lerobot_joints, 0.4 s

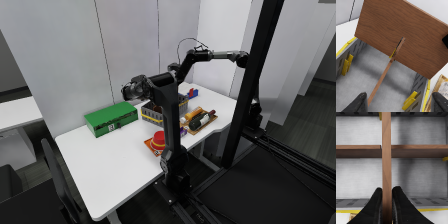R joints 39 108 -97 -12 60 24, 397 -61 228, 43 11 -89, 28 -96 1, 6. L joints -2 98 -62 -82 55 89, 393 114 235, 38 -82 -42, -74 -54 39, 49. Camera -306 599 662, 64 -55 -54, -65 -76 0
{"right_j1.pos": 38.8, "right_j2.pos": 107.6, "right_j3.pos": -96.9, "right_j4.pos": -12.3, "right_j5.pos": 60.3, "right_j6.pos": 24.1, "right_grip.pos": 6, "left_j1.pos": -2.5, "left_j2.pos": 97.6, "left_j3.pos": -61.6, "left_j4.pos": -81.6, "left_j5.pos": 55.5, "left_j6.pos": 89.5, "left_grip.pos": 49}

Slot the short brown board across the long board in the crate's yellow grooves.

{"right_j1.pos": 39.4, "right_j2.pos": 106.2, "right_j3.pos": -89.7, "right_j4.pos": -14.1, "right_j5.pos": 52.7, "right_j6.pos": 27.0, "right_grip.pos": 0, "left_j1.pos": -2.5, "left_j2.pos": 97.6, "left_j3.pos": -61.6, "left_j4.pos": -81.6, "left_j5.pos": 55.5, "left_j6.pos": 89.5, "left_grip.pos": 50}
